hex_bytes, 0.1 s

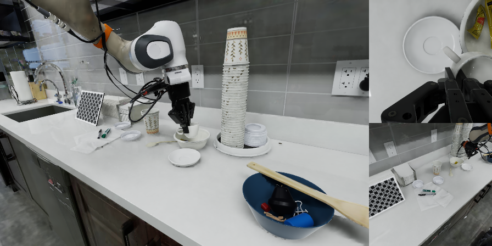R -10 242 632, 11 99 -3, 57 -4 82, 8. Camera 361, -2 33 94, 100 6 0

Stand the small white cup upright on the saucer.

7F87D186F7EA83180AFF7
